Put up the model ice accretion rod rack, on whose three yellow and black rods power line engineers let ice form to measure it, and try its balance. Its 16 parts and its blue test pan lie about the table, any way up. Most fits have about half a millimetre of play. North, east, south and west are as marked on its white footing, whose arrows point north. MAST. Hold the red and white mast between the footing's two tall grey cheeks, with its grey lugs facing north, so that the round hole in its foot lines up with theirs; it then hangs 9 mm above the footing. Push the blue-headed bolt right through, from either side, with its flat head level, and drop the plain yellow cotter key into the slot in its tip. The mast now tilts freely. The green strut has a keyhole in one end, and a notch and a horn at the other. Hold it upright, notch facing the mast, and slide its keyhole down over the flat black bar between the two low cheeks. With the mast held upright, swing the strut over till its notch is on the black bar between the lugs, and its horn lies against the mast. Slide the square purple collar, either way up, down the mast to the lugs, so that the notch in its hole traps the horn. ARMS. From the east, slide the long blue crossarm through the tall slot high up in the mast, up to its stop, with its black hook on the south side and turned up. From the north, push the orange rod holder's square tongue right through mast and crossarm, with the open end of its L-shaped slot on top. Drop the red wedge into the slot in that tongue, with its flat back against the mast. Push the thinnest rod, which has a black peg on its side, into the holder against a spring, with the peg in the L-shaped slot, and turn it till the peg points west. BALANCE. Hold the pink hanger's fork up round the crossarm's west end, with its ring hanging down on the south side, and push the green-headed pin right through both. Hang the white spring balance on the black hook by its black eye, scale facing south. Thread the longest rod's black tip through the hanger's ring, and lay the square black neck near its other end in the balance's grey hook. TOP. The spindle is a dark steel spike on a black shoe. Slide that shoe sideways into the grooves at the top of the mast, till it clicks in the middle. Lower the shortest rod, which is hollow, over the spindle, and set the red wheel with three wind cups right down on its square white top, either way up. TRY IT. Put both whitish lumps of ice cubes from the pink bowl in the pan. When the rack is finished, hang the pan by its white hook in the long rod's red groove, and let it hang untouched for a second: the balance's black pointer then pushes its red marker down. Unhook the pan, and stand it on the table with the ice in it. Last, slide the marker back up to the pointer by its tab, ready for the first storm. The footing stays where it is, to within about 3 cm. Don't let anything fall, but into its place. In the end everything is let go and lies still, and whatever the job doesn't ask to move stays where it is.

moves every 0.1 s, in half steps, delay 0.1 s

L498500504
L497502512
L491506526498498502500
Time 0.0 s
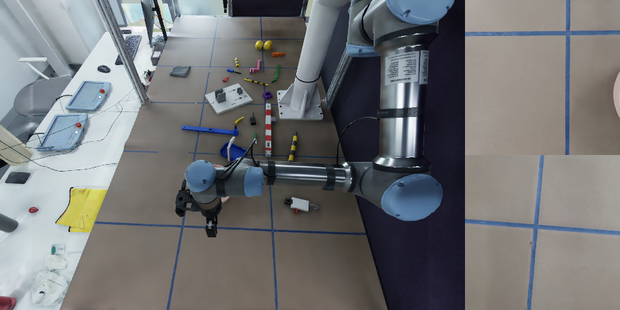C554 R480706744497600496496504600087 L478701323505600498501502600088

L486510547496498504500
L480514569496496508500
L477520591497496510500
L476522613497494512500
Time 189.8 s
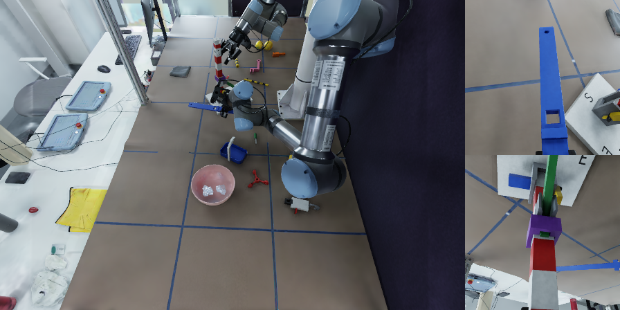C554 R478681535441564451564500423060 L480712478470580552529456585026

L551402517552528463490
L549404517552530463490
L547406518552530463490
L545408516550530463490
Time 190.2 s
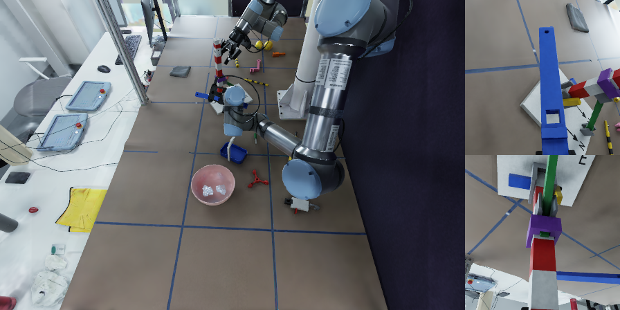C554 R478681535441564451564500423060 L486700480488569571529434569026

L543410514550530463490
L543412514550528463490
L541412512550528463490
L541414512550528463490
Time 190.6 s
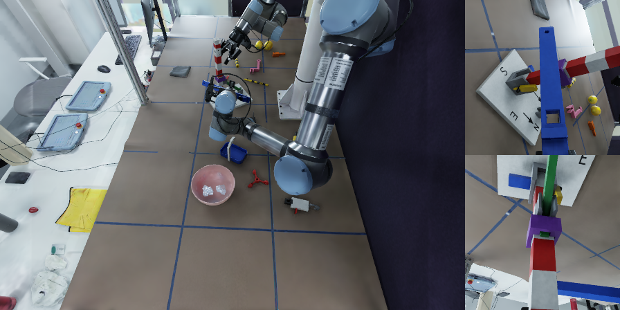C554 R478681535441564451564500423060 L492689482507552585525417549026

L539414512550530463490
L539414512552530463490
L539414510552530463490
L537418510550528465490
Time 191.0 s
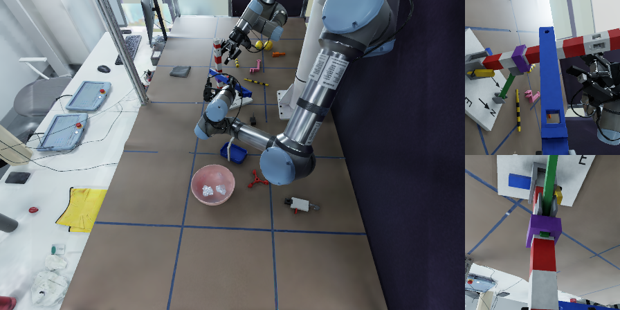C554 R478681535441564451564500423060 L496678484524530592516405527026

L534422508546526468490
L528436507539522472490
L524450507531518476490
L516468505521512485490
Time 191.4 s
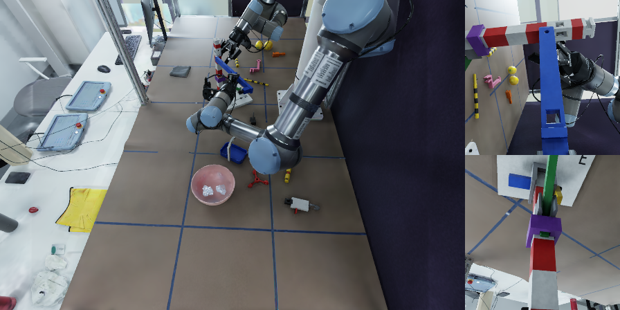C554 R478681535441564451564500423060 L500669485536508593505400507026

L510482505513508489490
L506490504508504494490
L504496504
L502498502
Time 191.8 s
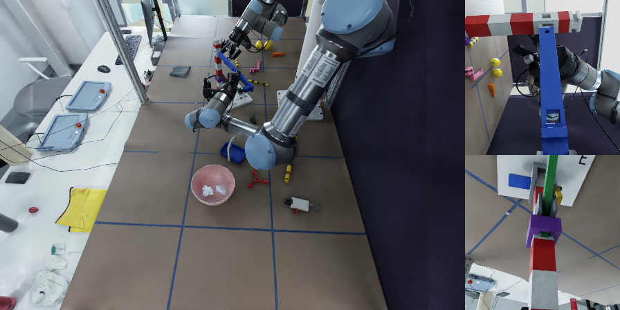C554 R478681535441564451564500423060 L502666486540500592500400500026

hold
hold
hold
hold
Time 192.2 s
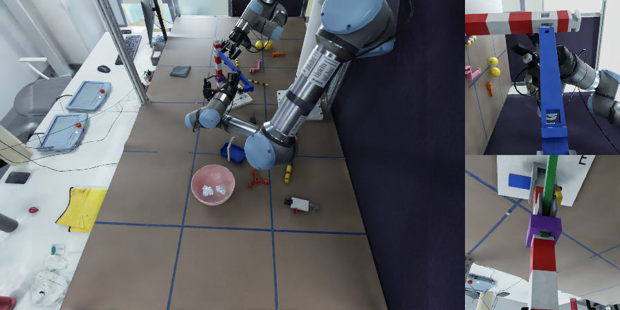C554 R478681535441564451564500423060 L502665486540499591499400500026

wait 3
L498500502498500502490
L498500504
L496500504
L496498504
L496498504
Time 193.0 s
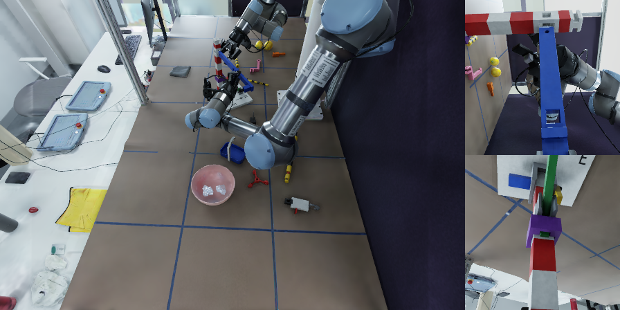C554 R478681535441564451564500423060 L502666486540500591499400500026

L494498504
L494498504498500502490
L492498504
L492498506
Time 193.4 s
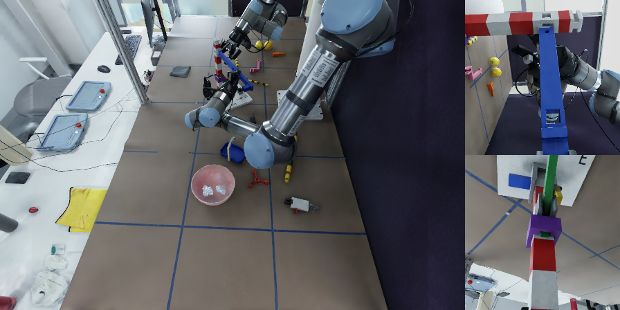C554 R478681535441564451564500423060 L502666487541500591499400500026

L492498506
L492498506
L494500504
L494500504
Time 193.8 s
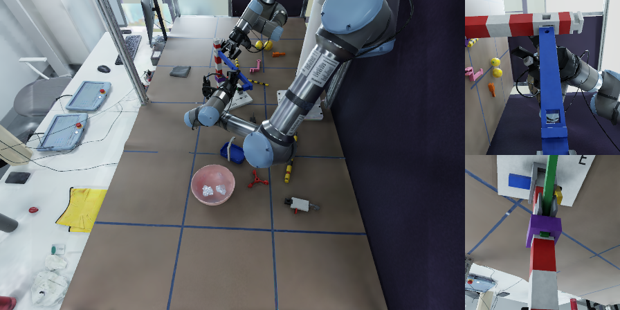C554 R478681535441564451564500423060 L501666488541501591500400501026

L494500504
L494500504
L494500504
L494500506
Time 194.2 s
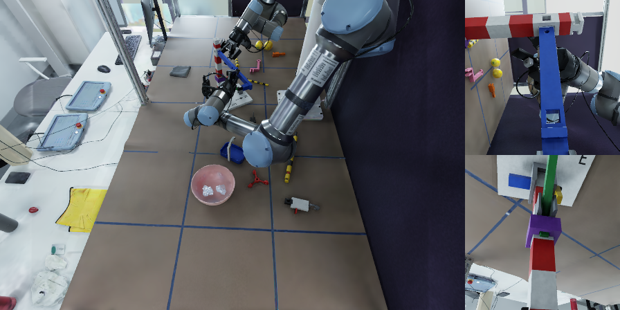C554 R478681535441564451564500423060 L500666489541501591500400501026

L494500506
L494500506
L496500506
L496500506
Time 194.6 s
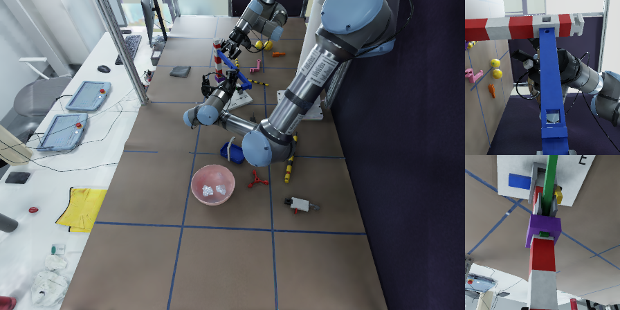C554 R478681535441564451564500423060 L500666489541501591500400501026

L496500506
L496500506
L496500506
L496500504
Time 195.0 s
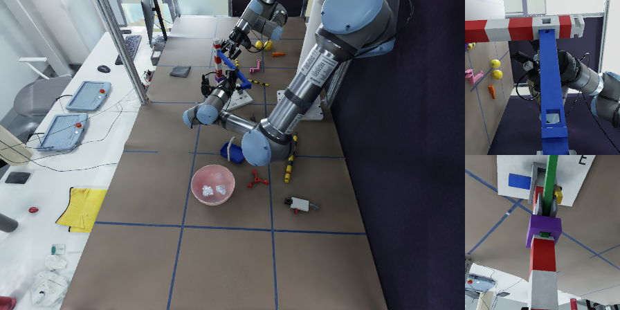C554 R478681535441564451564500423060 L499665490540501591500400501026

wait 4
L498500502
L496500506
L493500512
L491500519
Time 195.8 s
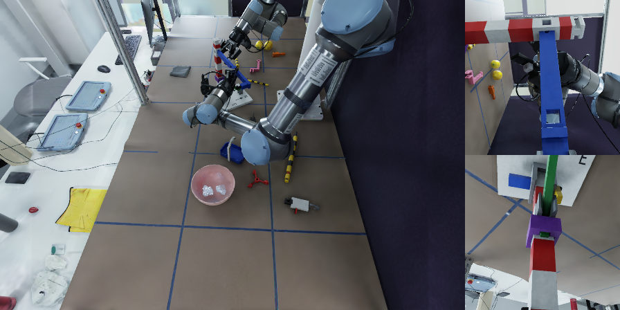C554 R478681535441564451564500423060 L499666491541501591500400501026

L487500525
L487500527
L489500523
L489500523
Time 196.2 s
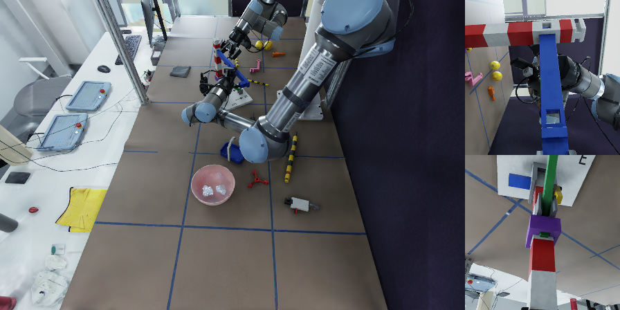C554 R478681535441564451564500423060 L497665493541501591500400501026

L489500525
L491500519
L491500520
L489500523
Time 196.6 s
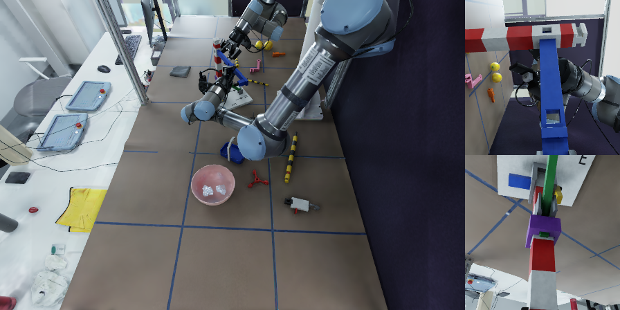C554 R478681535441564451564500423060 L496665496541501591500400501026

L491500519
L489500521
L489500523
L491500519
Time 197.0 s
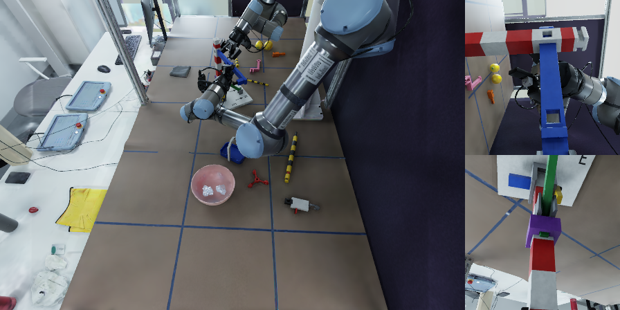C554 R478681535441564451564500423060 L495665498541501591500400501026

L489500521
L489500523
L491500519
L489500523
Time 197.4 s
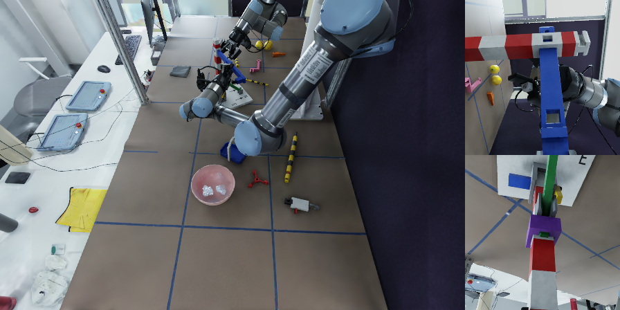C554 R478681535441564451564500423059 L494665500541501591500400501026

L489500523
L487500527
L485502529
L489502523
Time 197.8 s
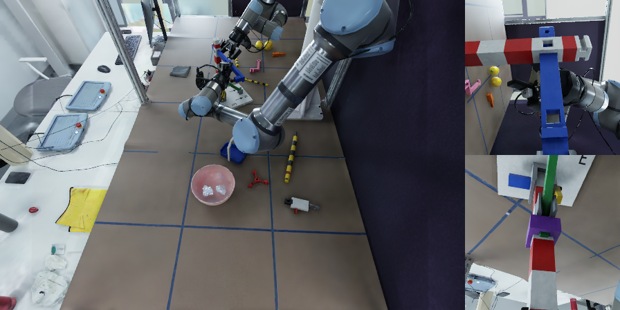C554 R478681535441564451564500423059 L492666503541501591500400501026

L489500523
L489500523
L491500519
L491500520
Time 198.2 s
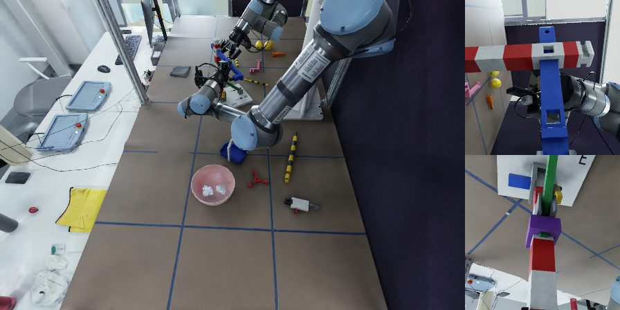C554 R478681535441564451564500423059 L491666506541501591500400501026

L489500523
L491500519
L491500520
L489500523
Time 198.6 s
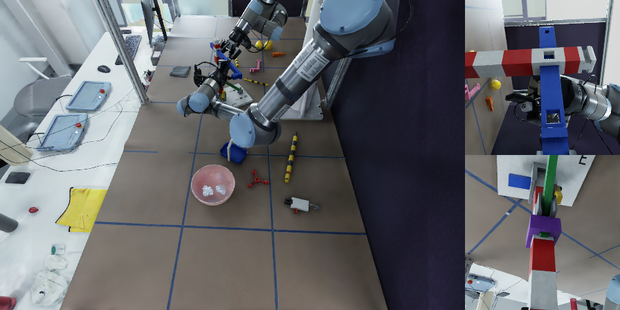C554 R478681535441564451564500423059 L489666508541501591500400501026

L491500519
L491500520
L489500523
L493500518
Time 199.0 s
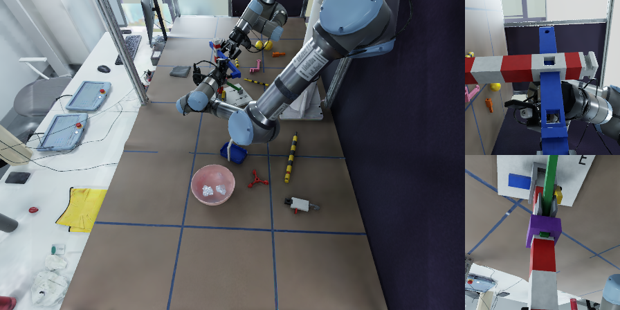C554 R478681535441564451564500423059 L488666511541501591500400501026

L491500520
L489500523
L487500527
L485500529
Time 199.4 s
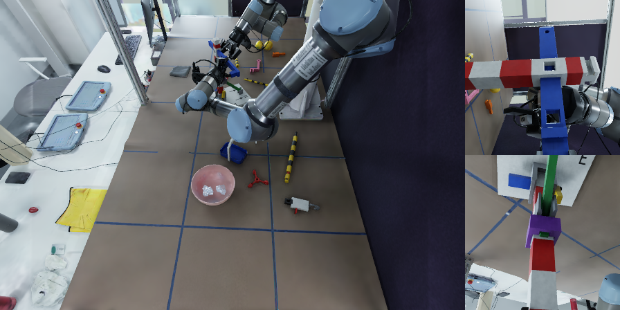C554 R478681535441564451564500423059 L487666513541501591500400501026

L489500523
L489500523
L489500525
L491500519
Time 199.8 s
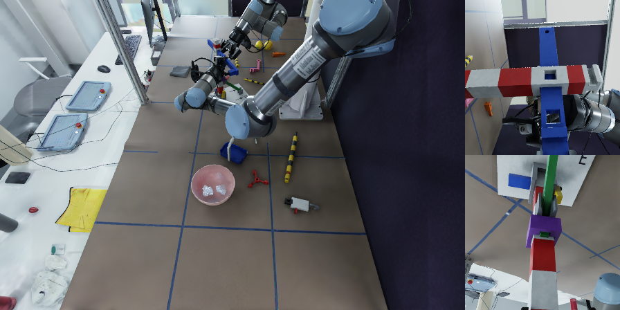C554 R478681535441564451564500423059 L485666516541501591500400501026

L491500520
L489500523
L491500519
L491500520
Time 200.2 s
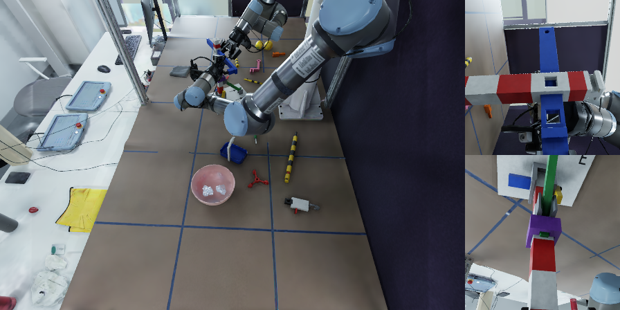C554 R478681535441564451564500423059 L484666518541501591500400501026

L491500520
L493500518
L491500520
L491500519
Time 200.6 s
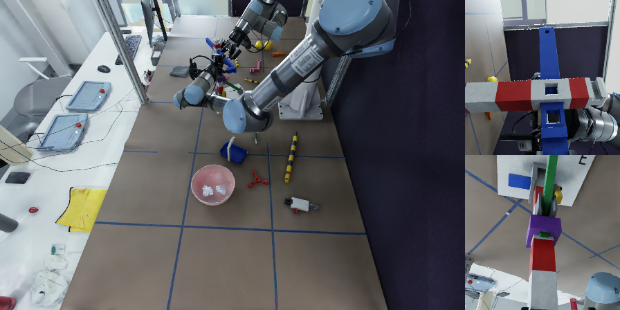C554 R478681535441564451564500423059 L483666521541501591500400501026

L491500519
L493500516
L495500514
L495500514
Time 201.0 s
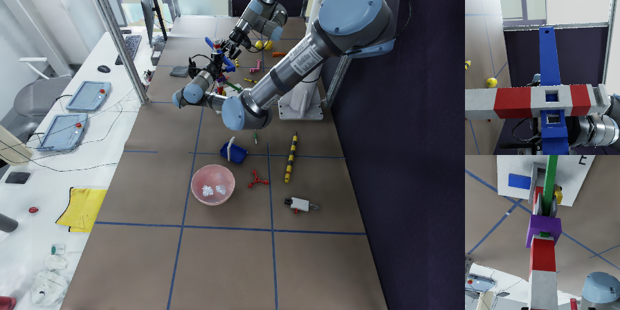C554 R478681535441564451564500423059 L482666523541501591500400501026

L495500514
L495500512
L495500512
L497500510
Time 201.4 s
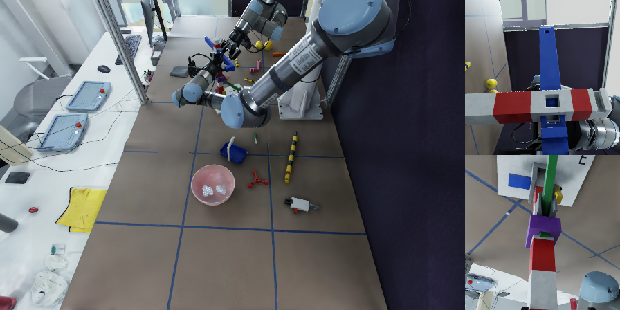C554 R478681535441564451564500423059 L481666524541501591500400501026

L497500510
L497500510
L497500510
L497500510
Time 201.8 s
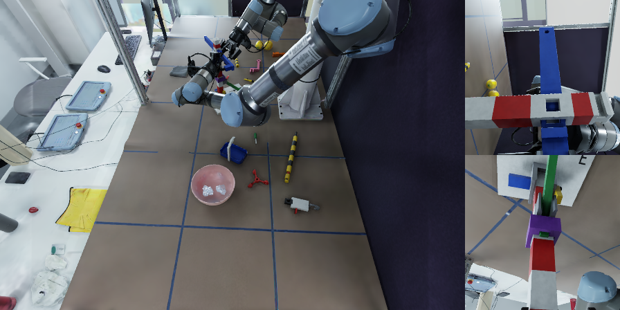C554 R478681535441564451564500423059 L481666525541501591500400501026

L496500508
L496500508
L498500508
L498500508
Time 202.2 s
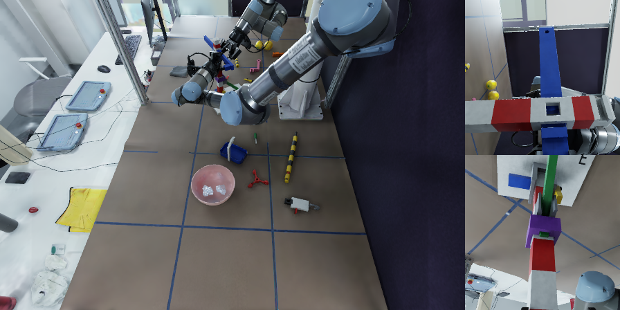C554 R478681535441564451564500423059 L480666526541501591500400501026

L498500508
L496500508
L496500508
L498500506
